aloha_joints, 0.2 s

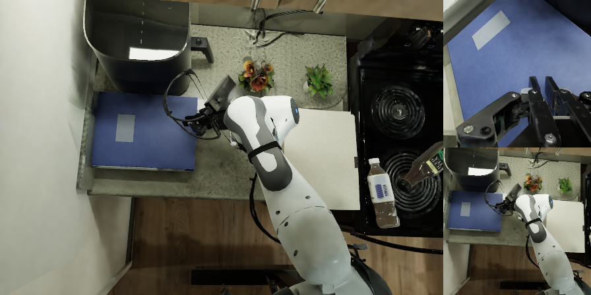R joints 14 52 0 -77 68 125 103, 719 340 87, 5 80 -60, 75 -43 -51, 14. Camera 492 315 1050, 15 -8 -99, 0 -100 8
[0.243, 0.905, 0.003, -1.350, 1.192, 2.183, 1.803, 0.16]

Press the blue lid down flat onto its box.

[0.221, 0.676, -0.008, -1.582, 1.189, 2.160, 1.812, 0.62]
